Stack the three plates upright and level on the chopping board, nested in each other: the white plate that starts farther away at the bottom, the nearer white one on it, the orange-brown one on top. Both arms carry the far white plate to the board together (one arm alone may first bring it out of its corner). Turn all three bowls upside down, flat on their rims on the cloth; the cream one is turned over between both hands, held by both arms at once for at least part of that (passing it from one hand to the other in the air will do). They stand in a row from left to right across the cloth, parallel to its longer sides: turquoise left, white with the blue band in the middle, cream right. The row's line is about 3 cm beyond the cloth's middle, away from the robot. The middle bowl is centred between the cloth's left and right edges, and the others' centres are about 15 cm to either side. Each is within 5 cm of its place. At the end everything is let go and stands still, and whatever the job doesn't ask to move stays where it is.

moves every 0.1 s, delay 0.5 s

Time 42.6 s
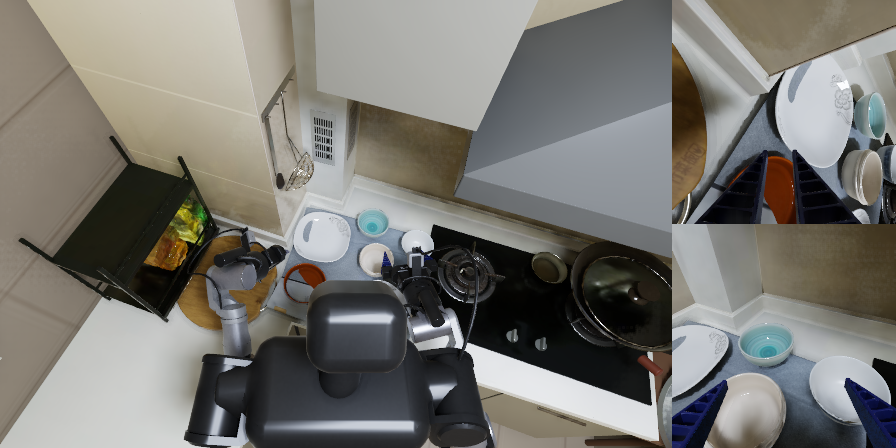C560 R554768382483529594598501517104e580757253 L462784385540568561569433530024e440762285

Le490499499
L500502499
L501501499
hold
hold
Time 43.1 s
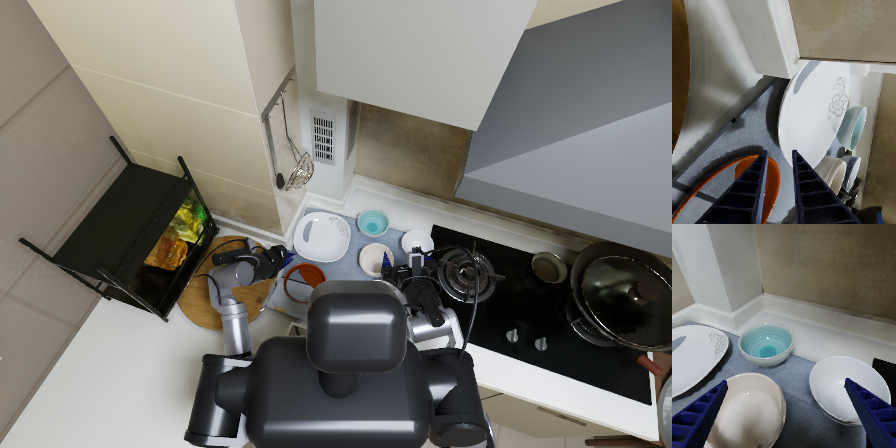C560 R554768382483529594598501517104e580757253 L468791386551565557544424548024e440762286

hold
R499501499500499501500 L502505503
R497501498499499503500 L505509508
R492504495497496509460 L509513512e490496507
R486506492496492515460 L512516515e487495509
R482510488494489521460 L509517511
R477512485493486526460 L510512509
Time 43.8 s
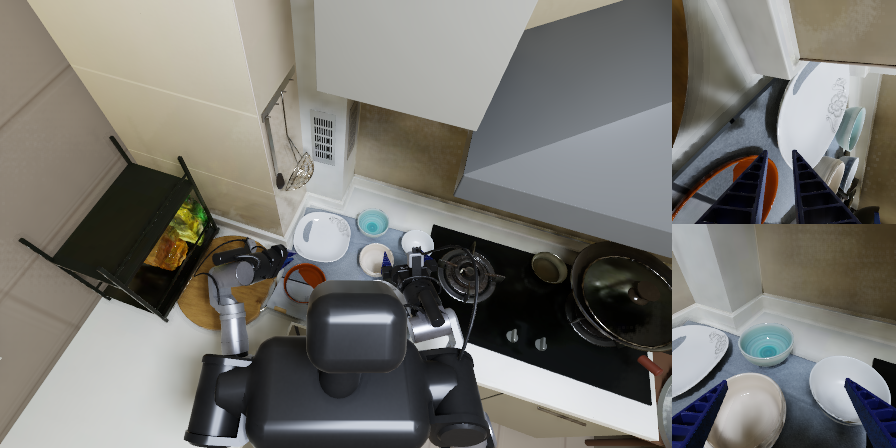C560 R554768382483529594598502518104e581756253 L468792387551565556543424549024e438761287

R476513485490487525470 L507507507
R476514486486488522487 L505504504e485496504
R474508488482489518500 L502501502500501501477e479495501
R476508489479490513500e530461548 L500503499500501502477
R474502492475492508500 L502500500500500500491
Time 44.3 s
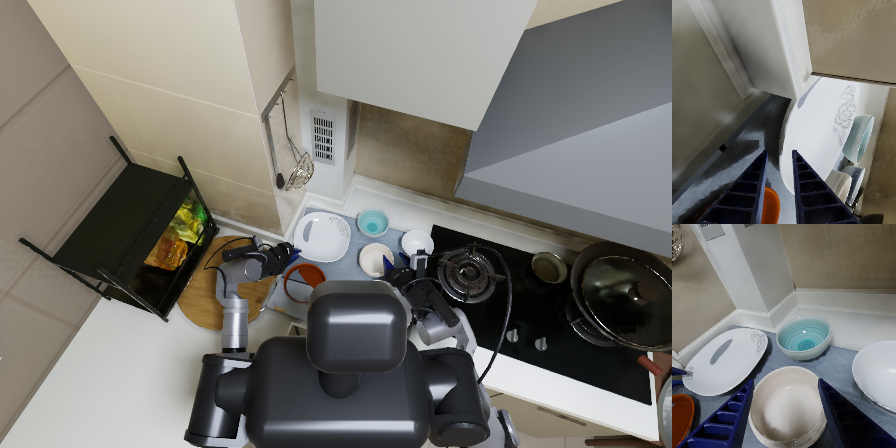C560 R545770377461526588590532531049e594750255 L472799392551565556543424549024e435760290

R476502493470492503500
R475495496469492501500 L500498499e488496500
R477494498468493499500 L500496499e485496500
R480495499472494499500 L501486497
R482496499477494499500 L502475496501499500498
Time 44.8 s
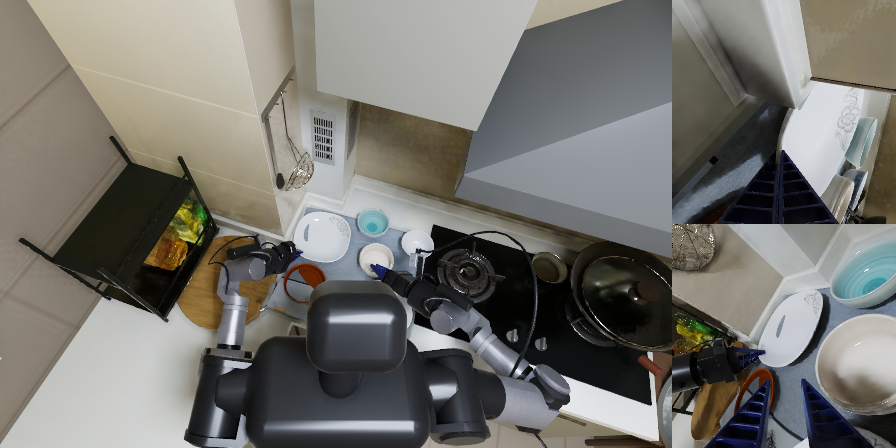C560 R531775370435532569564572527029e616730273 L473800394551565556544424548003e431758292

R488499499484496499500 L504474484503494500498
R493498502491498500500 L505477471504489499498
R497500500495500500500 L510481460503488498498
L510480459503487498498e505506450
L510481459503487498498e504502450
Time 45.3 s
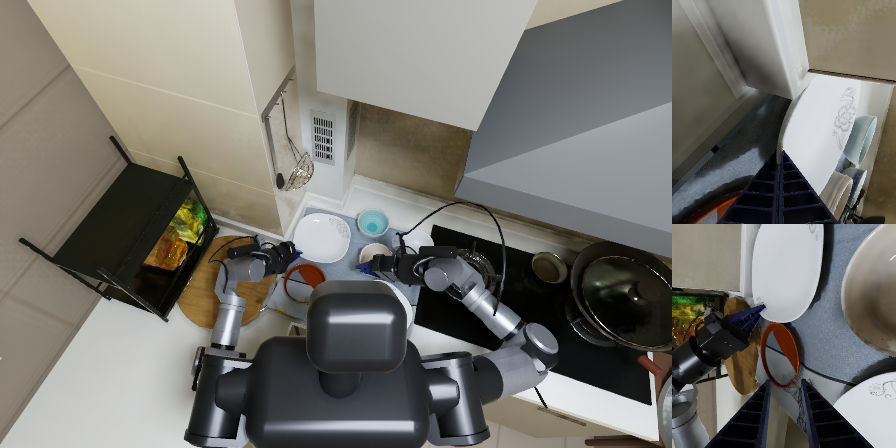C560 R519774367427560532560579490029e613727295 L473798392550567555544425550003e427758289

L510481459504489499498
L510482465503490498498
L508485471502491498498
L506488481502494498498e496494479
L505491489502497498498e483495491
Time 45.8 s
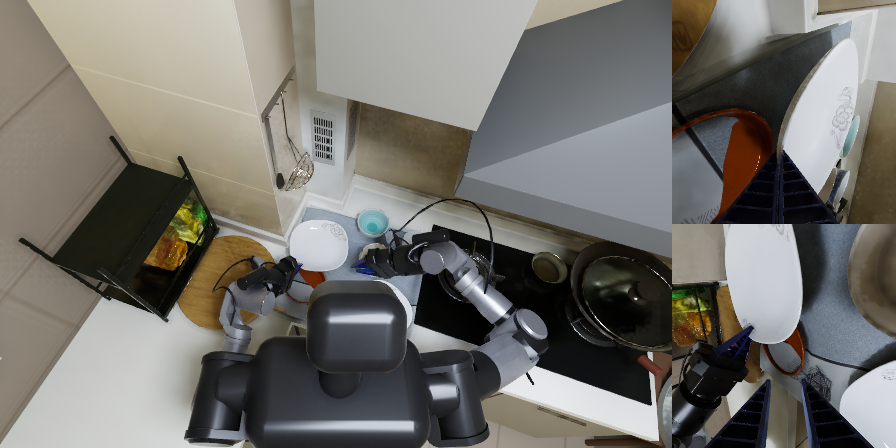C560 R516774367426564523561577481029e609726303 L474789375536565567531424557003e430762270

L503493496
L503494500
L501495502
L500495502
L500495502
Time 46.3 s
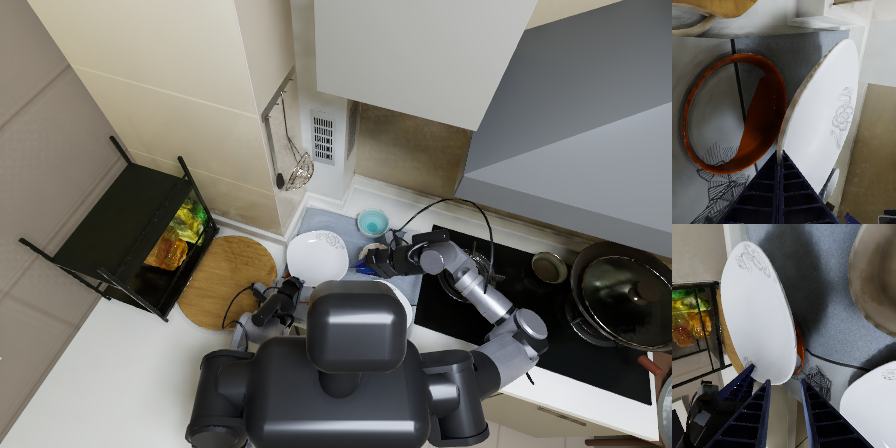C560 R516774367426564523561577481029e609726303 L477784360526563574520422559003e435761251

L500495503
L501495503
L500495503
L500496502
L500496502
R497506502500499501500 L500496502
R495512503 L500495503
R490518504500500502500 L500495503
R486520506 L500496502
R485518504 L500497502
R486513503 L500497502
R490508502 L500497502
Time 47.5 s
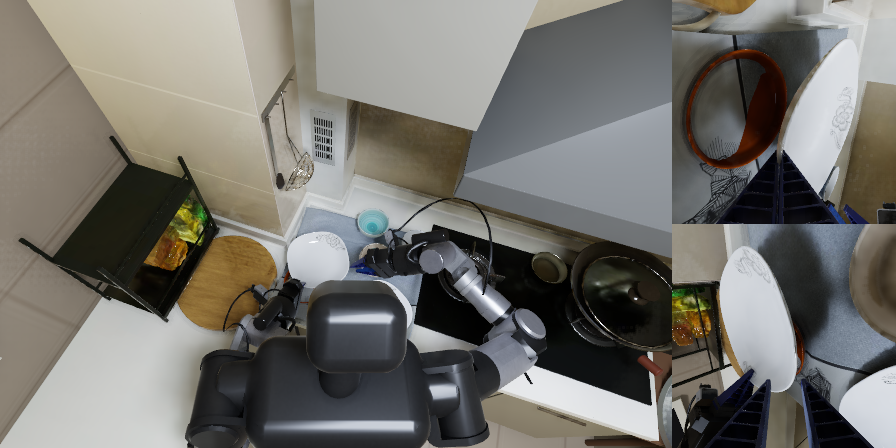C560 R516775368426563522561578482029e608727304 L477784359526562574520422559003e434760250

R494505501 L500497502
R497502501500500500471 L500497502
R498501500500500500471 L500497501
R499500500500500500486 L500498501
L500498501
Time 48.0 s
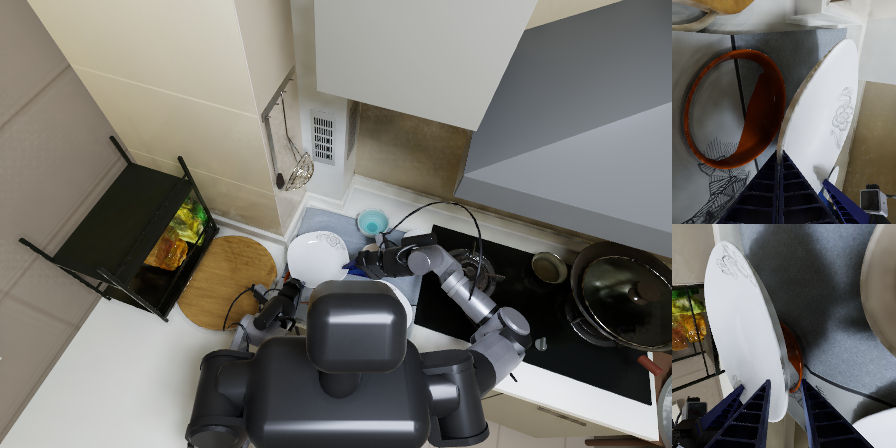C560 R509783370425562522559579483029e603733306 L477784359526562574520422559003e434760250

hold
hold
hold
hold
hold
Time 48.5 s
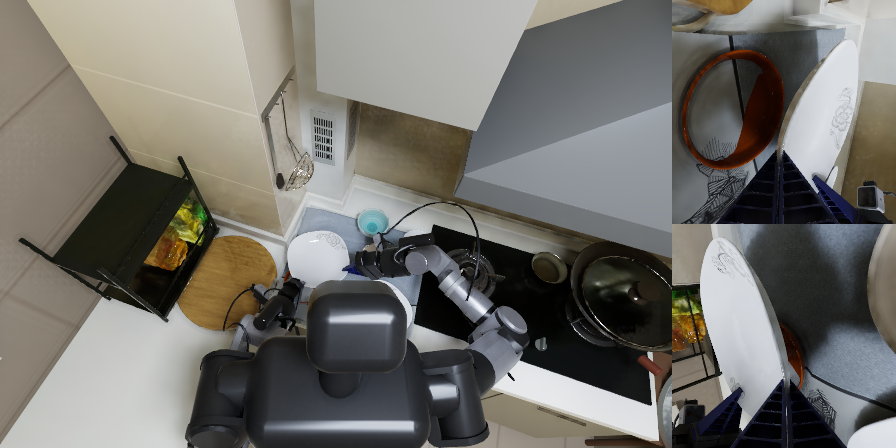C560 R508784370425562523559579483003e601733306 L477783359526562574520421558003e433760250

hold
R497501500 L497499500
R494502499 L494500499
R483504497500499500497 L484502496500498500498
R474505496500498500497 L475503493e470488490
R465506494499497500497 L466504491500497500498e463483485
R459507493499497500497 L460506490500497501498
R456507493500496500497 L457507490500497500498
R455507493500496500497 L456507490500497500498
R455507492 L456507490
R455506491499497500497 L455507489500498501498
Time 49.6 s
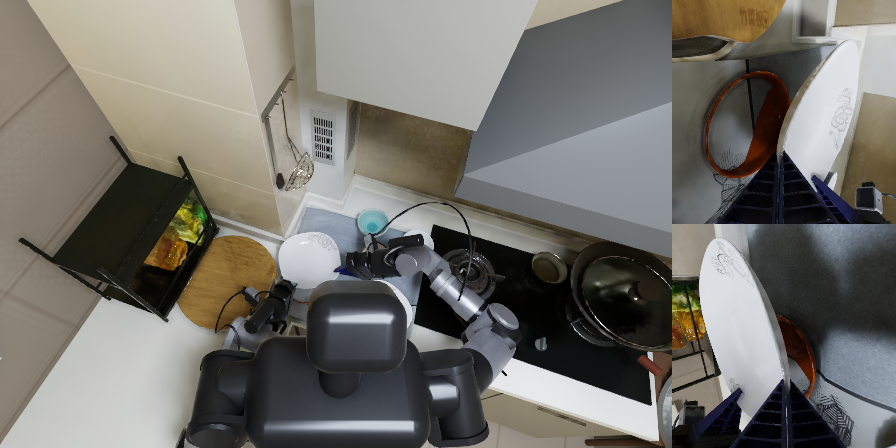C560 R499785369424562521560579484003e596735309 L469784357524562575518421559003e426756247

R454506491 L455507489500497501498e482473483
R454506491500498500497e461509505 L454507490e481472486
R455505491e461507503 L454507490
R455504491 L454507490500499500498
R461506492499499500497 L460508491
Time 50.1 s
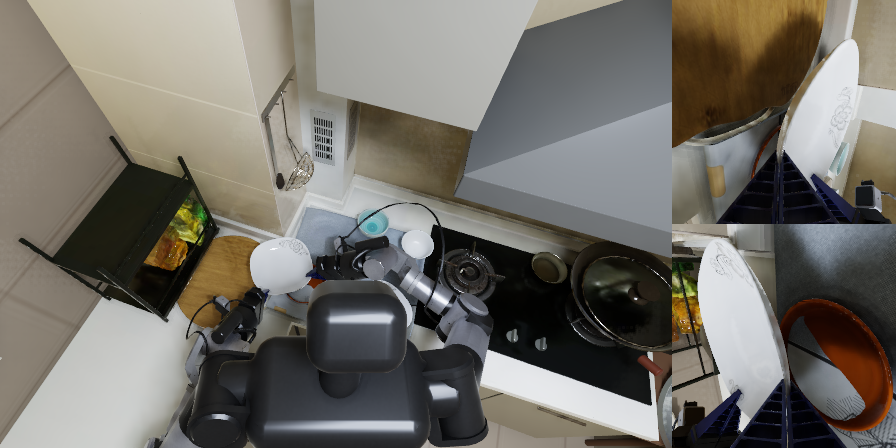C560 R476789367423562517561578487003e581739316 L446787353520561576515421560003e410744237

R467507493 L466509492499498501498
R478508495 L477510495e490487503
R487509496 L485511497
R494509497e495496504 L492511498
R497508498e499494505 L496510498
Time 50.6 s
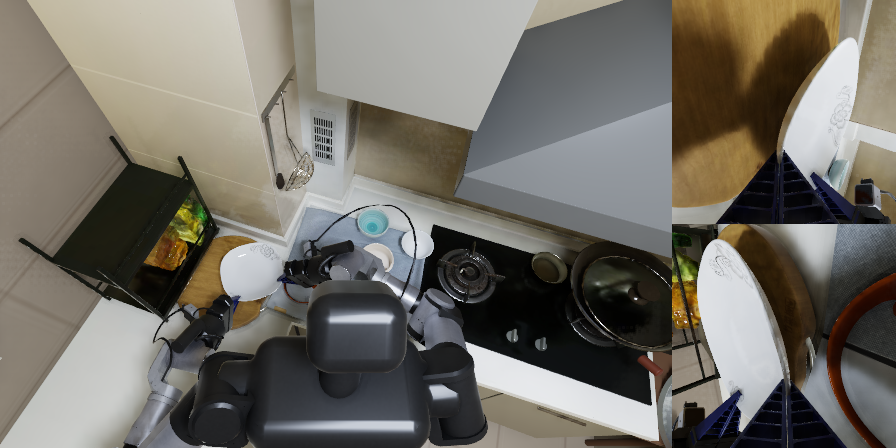C560 R453792364423562515561578488003e563742320 L424790349519561577513421559003e398728233

R499504498500499500515 L498507499500500500516
R500502498500499500515 L499504499499500500516
R505498498499499500511 L498502492498501501511
R509493498 L496498488
R521486500500501499500 L497492479
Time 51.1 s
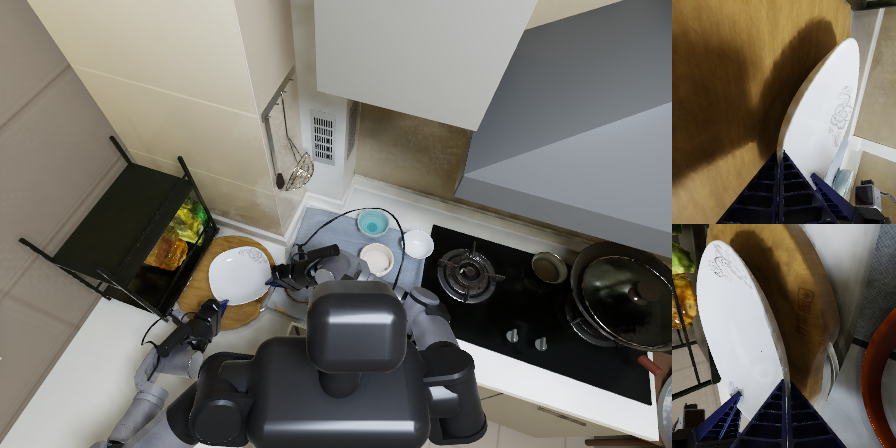C560 R445796362423562515561578488003e555741321 L416794347517561577513421560003e394721234

R529481499501501497500e534490507 L500487473498502501500
R540484505504502490512e534482512 L521492478497507502506
R548488511506503484512 L539499485497511503506e507503492
R553490516508504480507 L555501491498515502500
R556492518509504477500 L563504493497517502500
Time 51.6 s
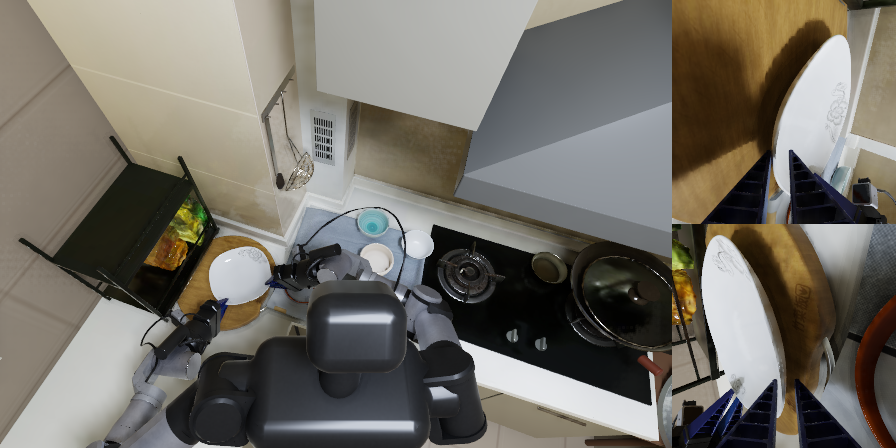C560 R447794361423563514562578489017e558740322 L416792346518560578513420559018e393719234

R556492518509504477500 L566504495497517502500e509534509
R557493519509505477500 L565504495497517502500e510537514
R558494519509506476500 L566505495498518501500
R558494519509506476500e502487505 L566505494498519501500
R557495518509505478500e501492503 L565506493497520501500
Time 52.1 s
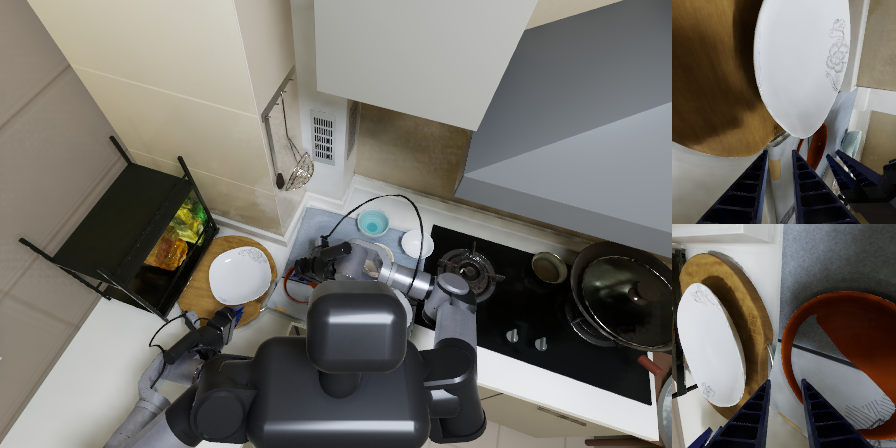C560 R472789367445580524580559489029e572730327 L434788338530563572526422557023e394717231

R554495516508506479500 L565506493498520501500
R545496513506505482500 L564508492498520501500e517536541
R534497511505503487500 L564508491497520500500
R522498507503503492500 L554508493498518500500
R511499503501502496500 L544508494498515501500
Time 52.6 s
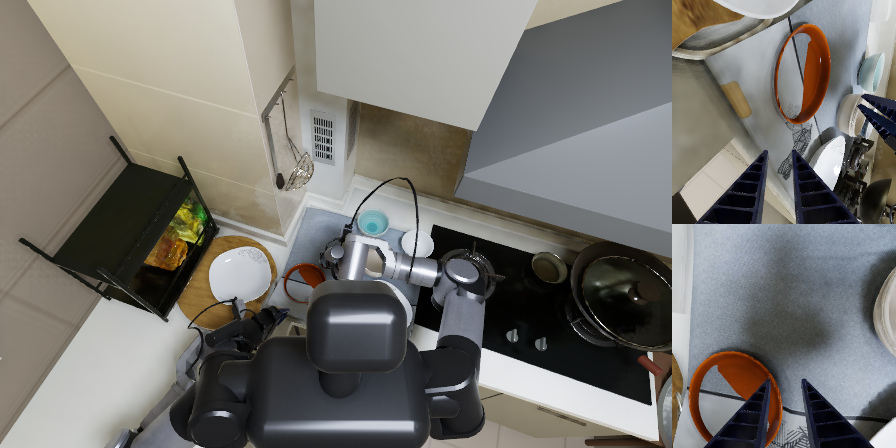C560 R504787376487590542597520486029e575720332 L469788336550566557546424547023e398735242

R504499501 L528509494498510501500
L517507495498507501500
Re501492503 L505508496498503502500
Re501492503 L500507497e505503498
L498507496e503502495
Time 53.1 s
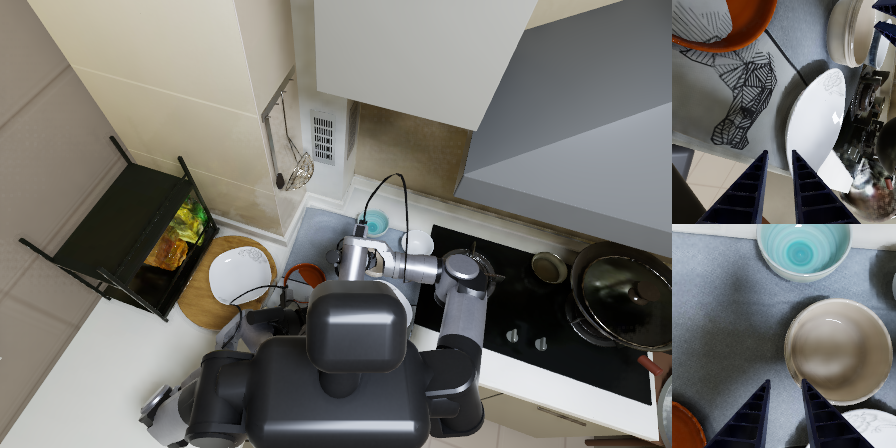C560 R522785381512586550598497480029e575717333 L501789333566566536558425530023e406750263

L496507498
L496507498
L496507498
L496507497
L496506497
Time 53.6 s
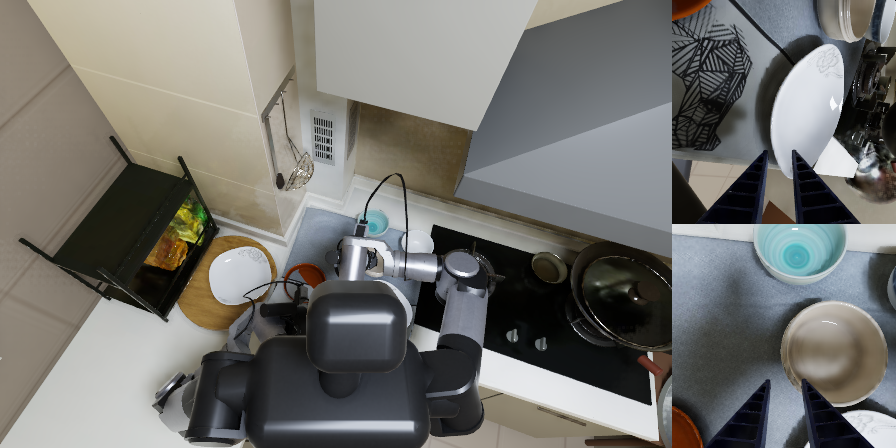C560 R523785381513586550598496480029e575715334 L508790332569566530561425525023e411754270

L497506498
L497506498
L497506498
L497507497
L497507497
L498505498
L498504498
L498504498
L498504498
L498504498
L498504498
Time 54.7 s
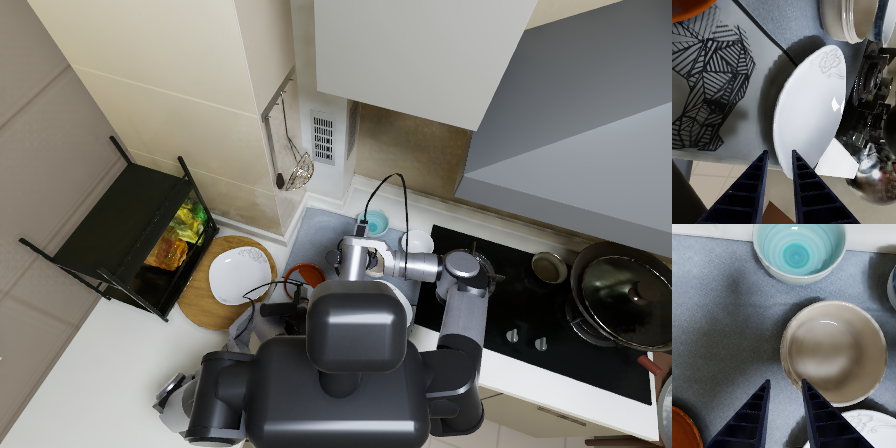C560 R523785381513586550598497480029e576715334 L508790332568566530561425526023e411754269

L498504498
L499503498
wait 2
L504506500
L508510502
L515514505
L518517506500501499500
L517516505
L513514506
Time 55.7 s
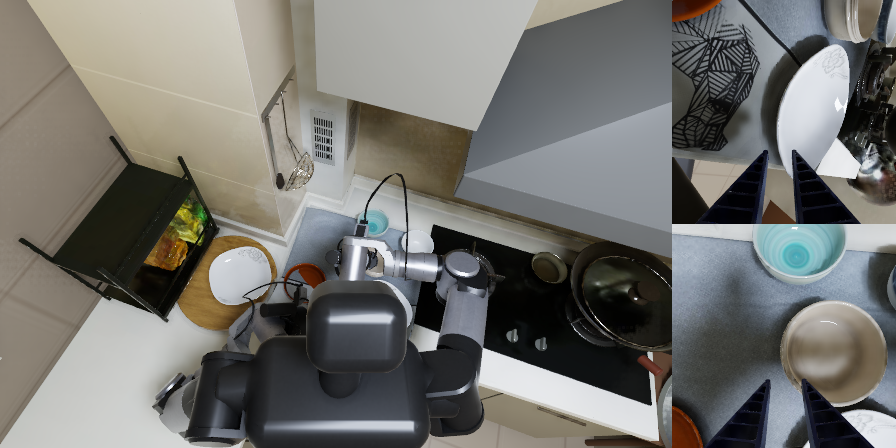C560 R523785381513586550598497480029e576715334 L507791332568567530562426526023e412754269

L509509504
L506505502
L504502501500500500477
L502500501500500500477
L501500500500500500491
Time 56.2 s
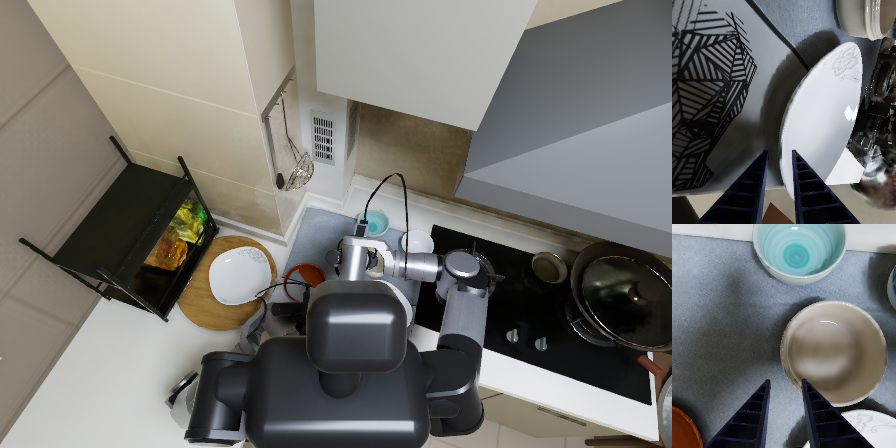C560 R523785381513586550598497480029e576715334 L514799334569567529561425526023e417757271

hold
L500500499
L500499499
L500489499
L500478500
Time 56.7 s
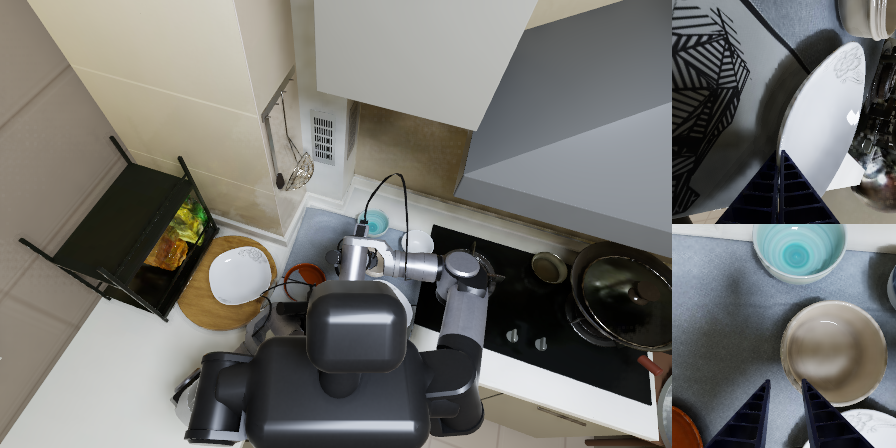C560 R523785381513586550598497480029e576715334 L517800335569566529561425526004e420758273

L501476503
L502478504
L502488502
L502493503
L501496502
L501496502
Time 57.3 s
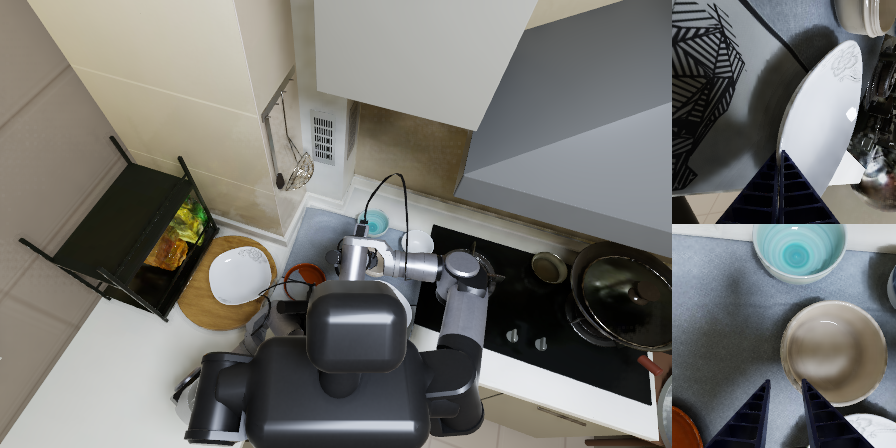C560 R523785381513586550598497480029e576715334 L516796334568568528562427527004e420758273

L501496502
L501496502
L501496502
L501497502
L501498501
L501498501
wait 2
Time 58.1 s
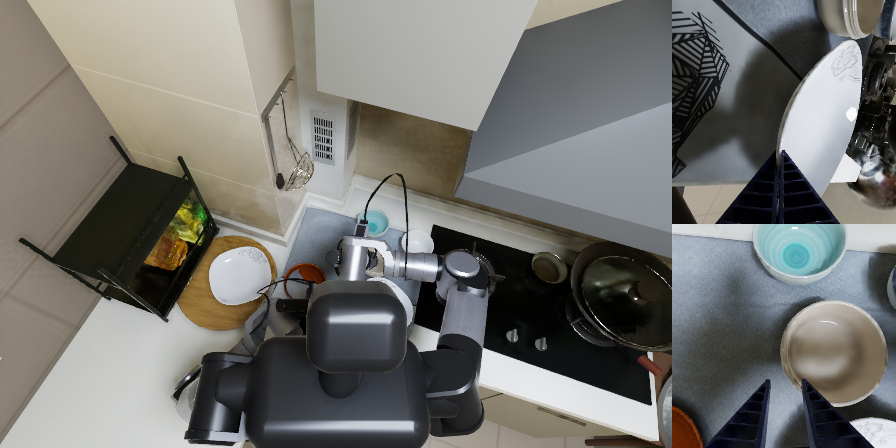C560 R523785381513586550598497480029e576715334 L516793335568567529562426526004e419758274

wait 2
L494499501500498499497
L488498502500496499497
L473497503499492500497
L462495505499488500497
L451494507499484499497
L446493508499483499497
L442493508499482499497
L442492507499482499497e491484461
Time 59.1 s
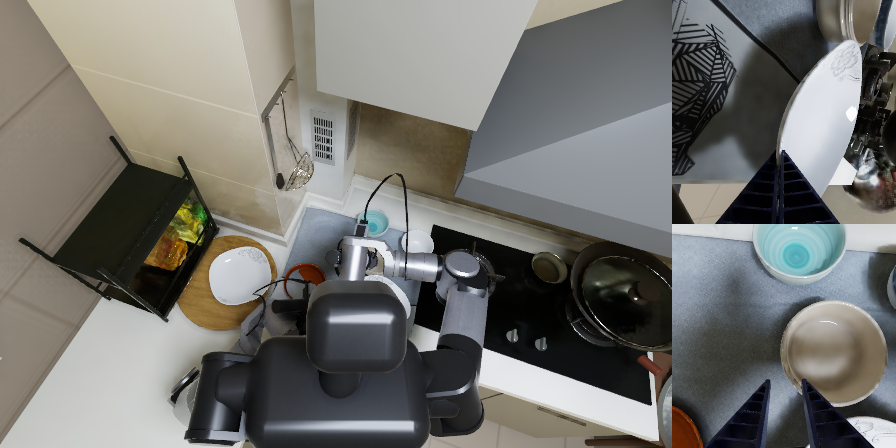C560 R523785381513586550598497480029e576715334 L512792336567567532560425529004e417757271

L442493506499482500497e497485462
L442493507499481501497
L442493506499481501497
L442494505500481501497
L442494504500481501497
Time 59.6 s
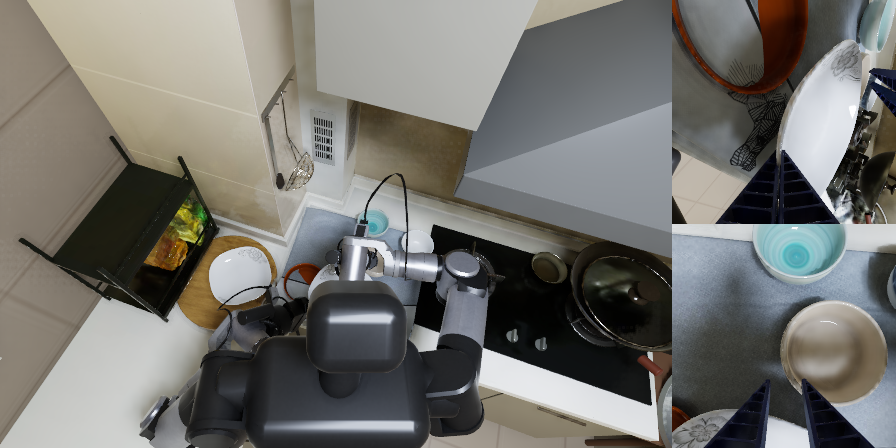C560 R523785381513586550598497480029e576715334 L486788340557566549547425547004e407749255

L442494504499480501497
L442493504499480502497e513499484
L441494503499480503497e514502488
L444496503500481502497
L448498503500482502497
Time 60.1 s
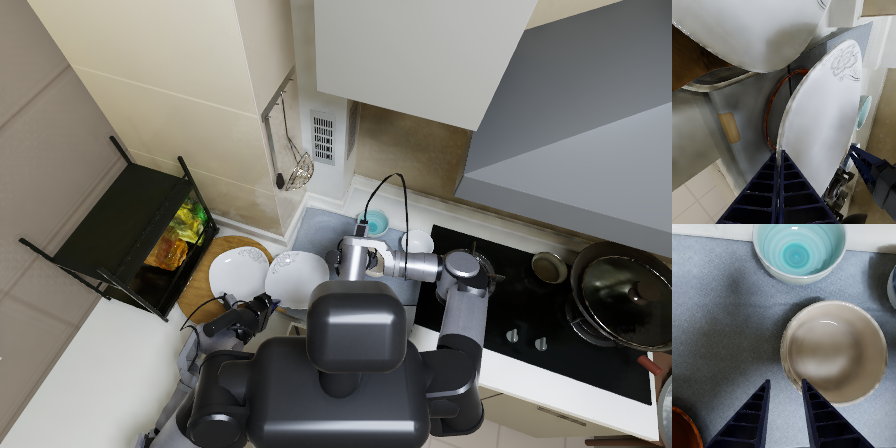C560 R523785381513586550598497480029e576715334 L456784344536568564528426561004e406742239

L464509501499488501497
L480518501499494501497
L492522500499497501498e513508499
L499522500e513508499
L501517500
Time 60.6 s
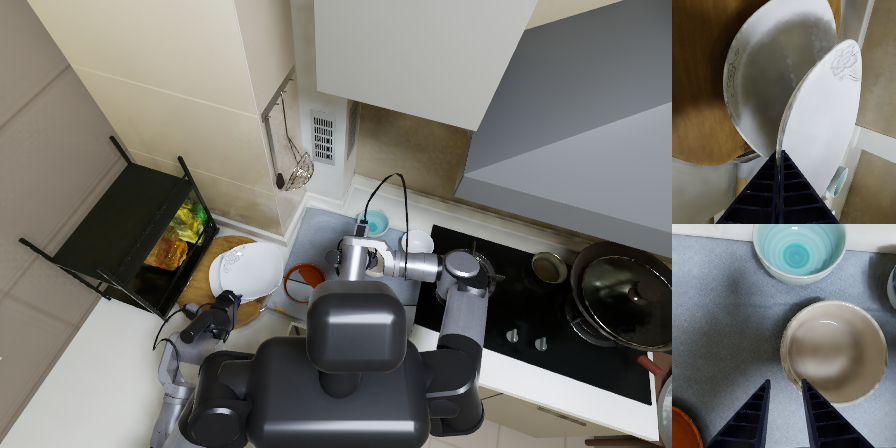C560 R523785381513586550598497480029e576715334 L426781347509569572506427569004e411741232

L500513499
L500507499500500500514
L500504498500500500511
L499500497496500500506
L500499495491500500500
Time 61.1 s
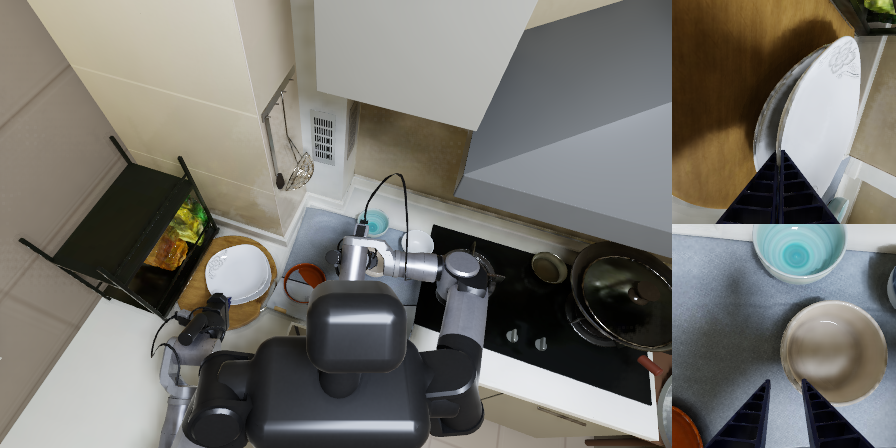C560 R523785381513586550598497480029e576715334 L419789348502569572501428569003e416744232

L499498492485501500500
L499497490480501500500
L498495484487500501500
L499492479497501501500
L514500481500504499506
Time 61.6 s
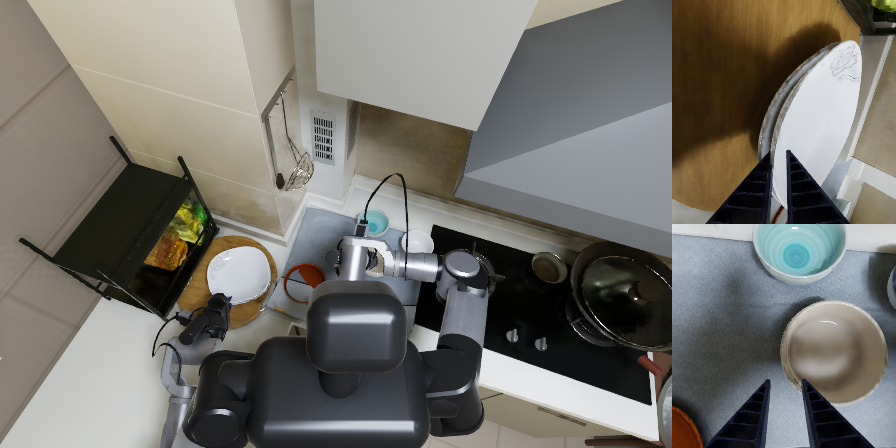C560 R523785381513586550598497480029e576715334 L419790347502571570501430571013e415744233

L529504490502507498506e516504487
L549509500504512496500e520512495
L560512507505515495500
L565511508505514497500
L564511506505513499500
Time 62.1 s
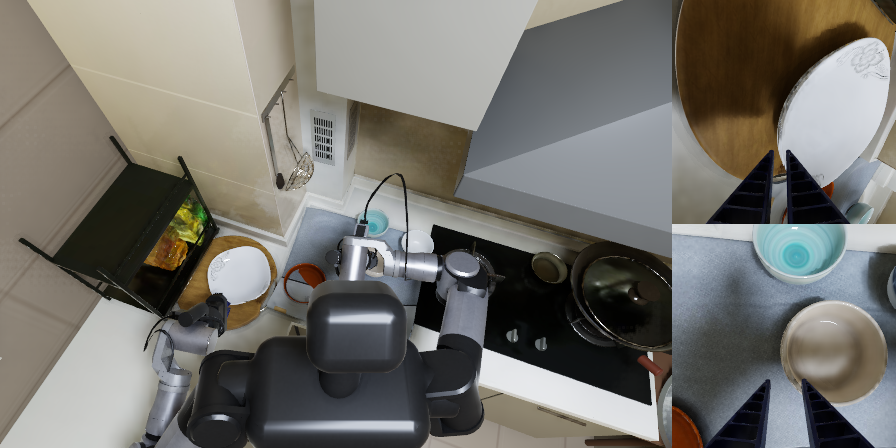C560 R523785381513586550598497480029e576715334 L420788340503583555502445583014e407743239

L563507505505512500500
L557507503504510502500e529516507
L542505501502507501500e520511505
L526505499501504500500
L511505498
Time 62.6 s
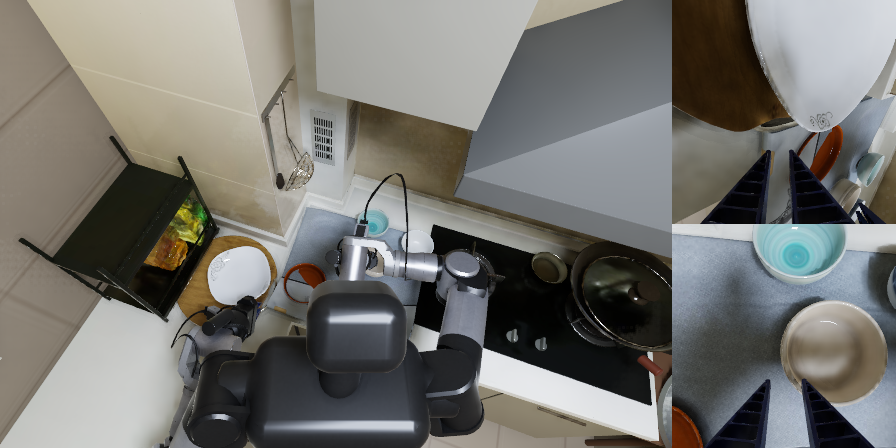C560 R523785381513586550598497480029e576715334 L447791342519577561517436575018e417748238

L504504497
L500504497
L500504497
L500504497
L500504497
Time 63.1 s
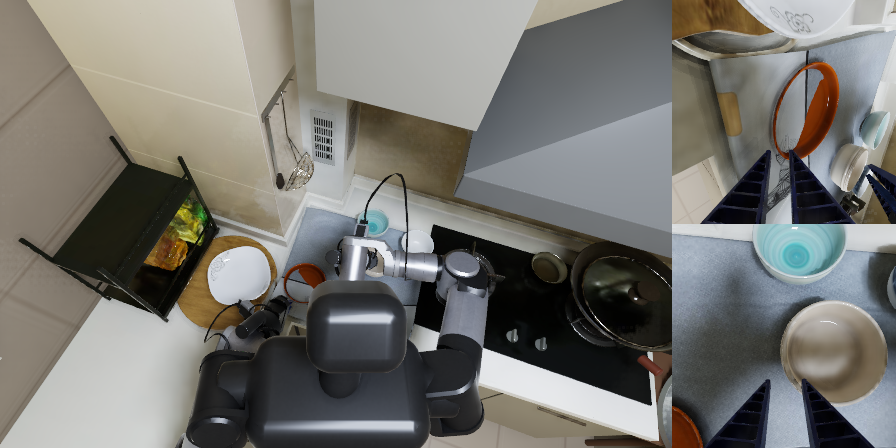C560 R523785381513586550598497480029e576715334 L467792344526573564527431567018e426754240

L500504497
L500504498
L500503499
hold
hold
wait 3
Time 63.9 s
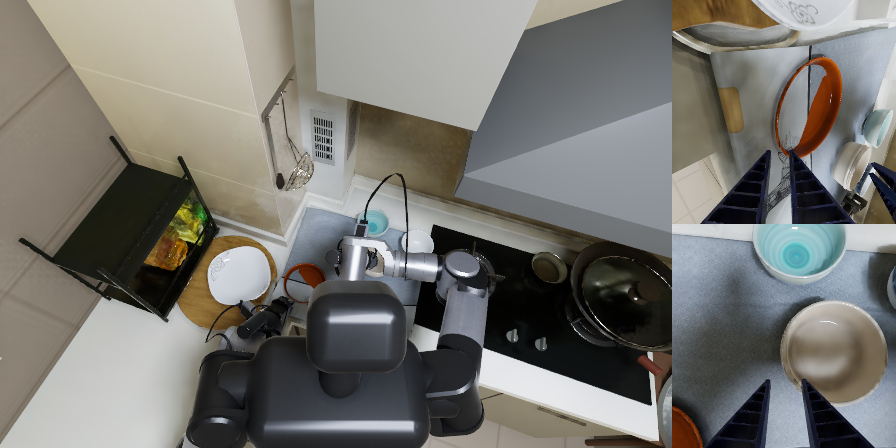C560 R523785381513586550598497480029e576715334 L468793344526573563527432568018e427754240

L501504504
L502509508
L505514513499501500500
L506519517e496507520
L506517516e494505518
L504515512
L503509508500500501491
L502505505500500500491
L502502502500500500486e492499505
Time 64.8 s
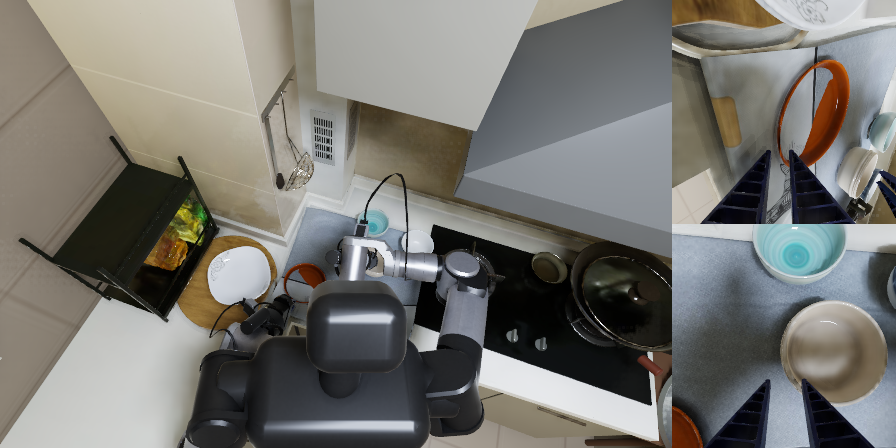C560 R523785381513586550598497480029e576715334 L469798348526574562528432568018e427756244

L500501501500500500490e490498504
hold
hold
L500499500
L500498500
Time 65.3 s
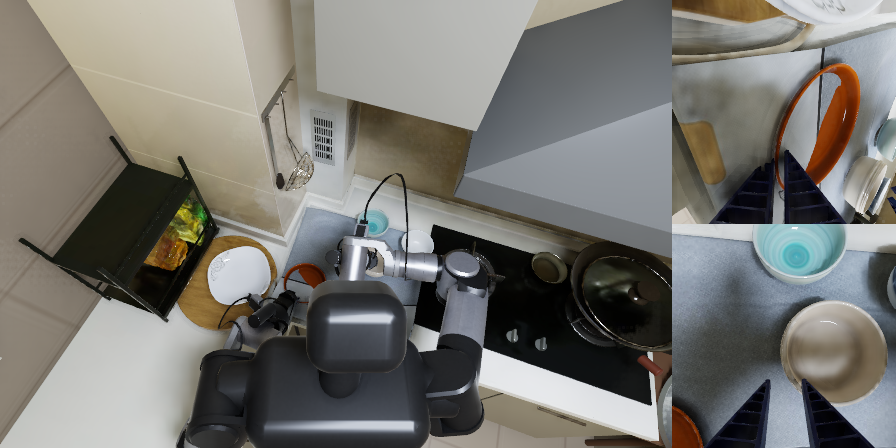C560 R523785381513586550598497480029e576715334 L471803352526574562528433568006e427758249

L500487500
L499477500
L499476504
L499481503
L499489502
L499494502
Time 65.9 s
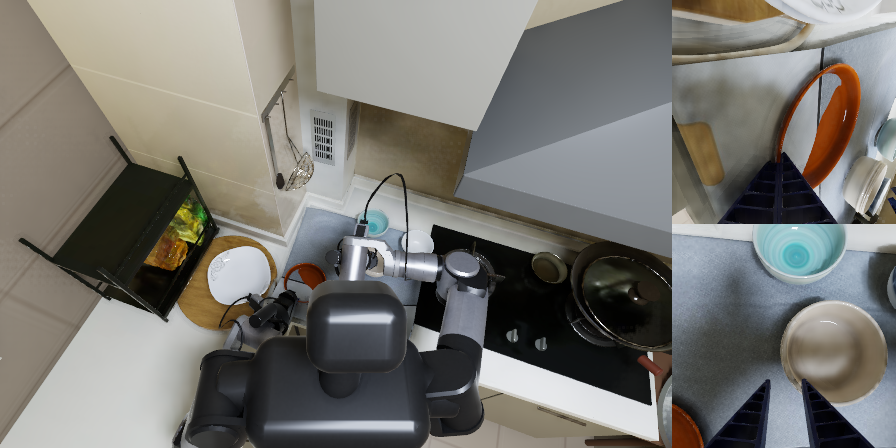C560 R523785381513586550598497480029e576715334 L471803352526574561528433569002e425758250

L499498501
L499498502
L499498502e495499502
L499498502
L500498501
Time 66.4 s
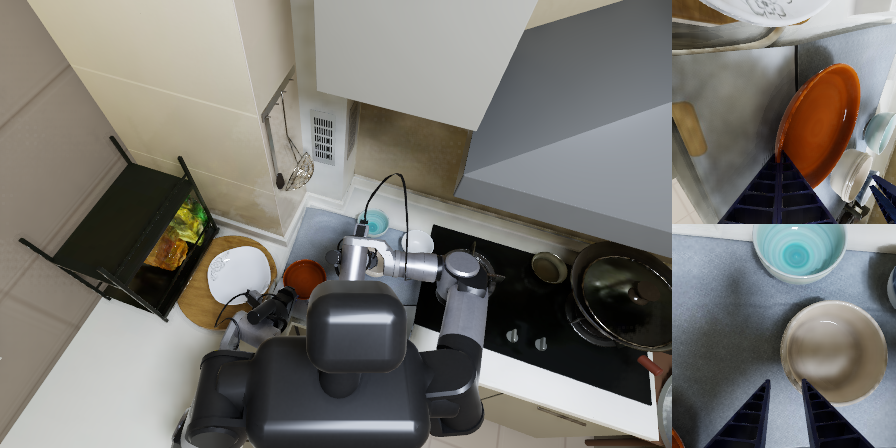C560 R523785381513586550598497480029e576715334 L472795352526574561529433569002e424758252

hold
hold
hold
hold
hold
hold
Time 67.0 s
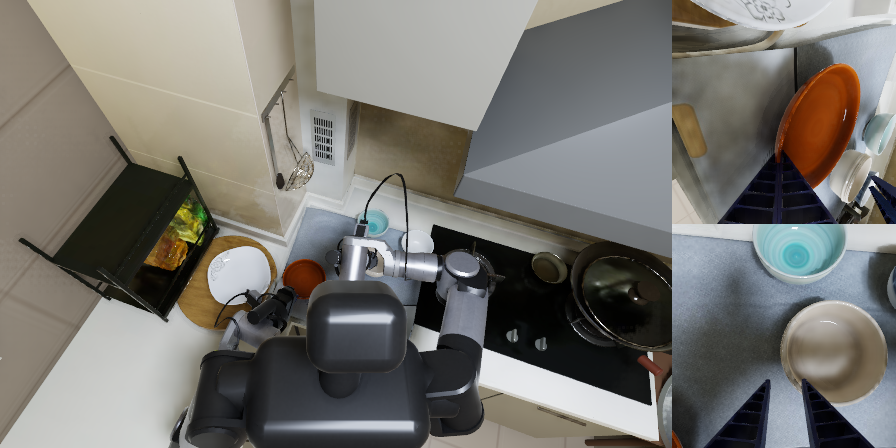C560 R523785381513586550598497480029e576715334 L471795352526574562528433569002e422757253

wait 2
R500506504 L495496501501499500499
R501511508 L490492501
R502519511501499500500 L477484503502497500499
R503524514 L467476504503496501499
R504524511 L456475504503494501499
R503519510 L451476504502493501499
R501514506 L445484502499490501499
R501510503 L443491501497488501499e492493493
R500506501500500500470 L442499499496486501499e497496493
R500503500500500500470 L442503498496485500499
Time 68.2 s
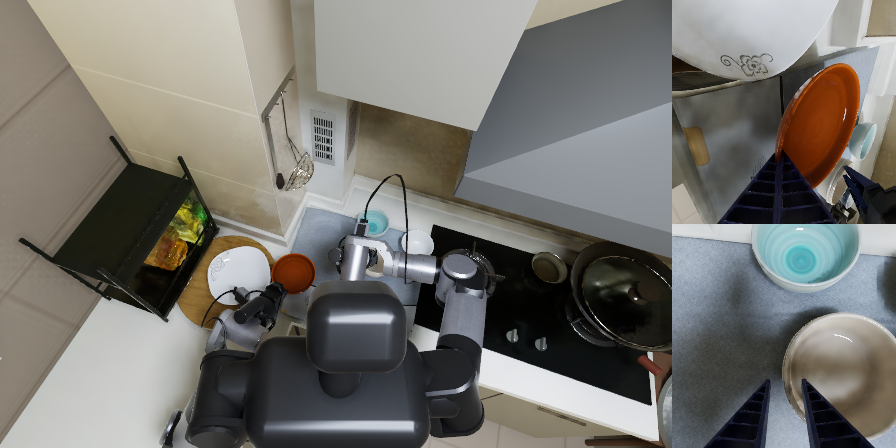C560 R524792387513585551598497481029e575717333 L461787354524572565525430567002e417755252

R499502499499500500485 L455511497496489500499
R498501498499500500494 L467516497497492501499
R498500498499500500494 L484522498498496500499
R498500498500500500494 L494525499
R498488498 L500522498
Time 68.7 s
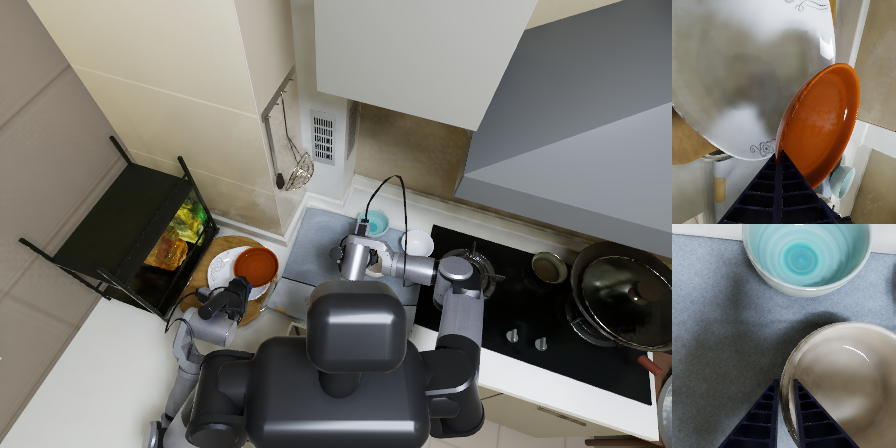C560 R525797390513585551598497480011e574719333 L434781355511574567511433573002e410750249

R498477498 L500517497
R497469502504503507494 L500510498499500500514
R494468502507506513494 L500506498499500500512e506504500
R491471500511509520494 L500502499499500500508e504503502
R487473499514512526494 L499498499
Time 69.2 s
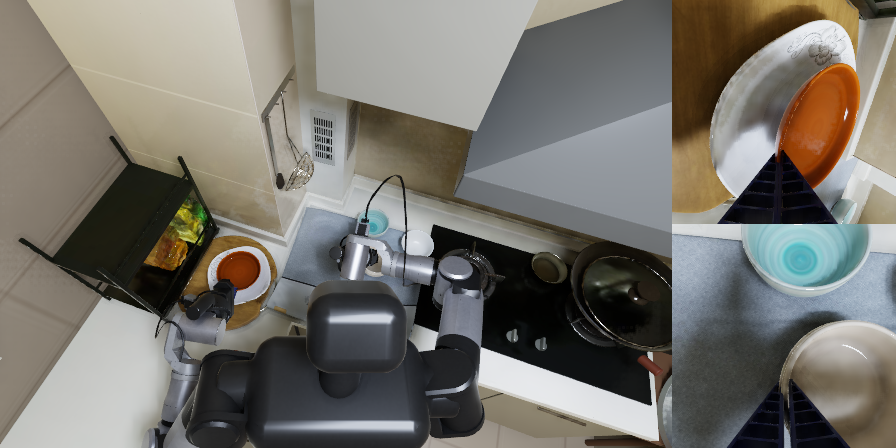C560 R525797390513585550598497480006e574719333 L423789355504576565505435576002e411749246

R488475497514513528494e530524475 L498498496490500501500
R486475497515513529494e525530472 L499499494482500501500
R488477496515513529494 L498491491488500501500
R489477496514512528494 L499489484494500501500
R490479495514513528494 L502487482498499498500
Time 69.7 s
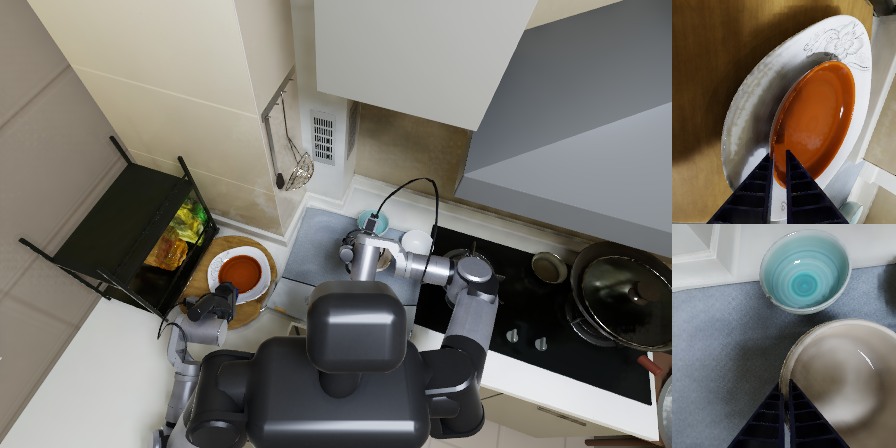C560 R522781390501579561592523469006e583717330 L423792355504576564504435576013e413750247

R489479496515513529494e497543462 L506486484499499496500
R490485494512510525494e491540464 L522486498498496486540
R494488496509510520494 L539487512498494477540
R495491498507507513494 L545487519498493473540
R496495498504503508494 L547488520497492472538
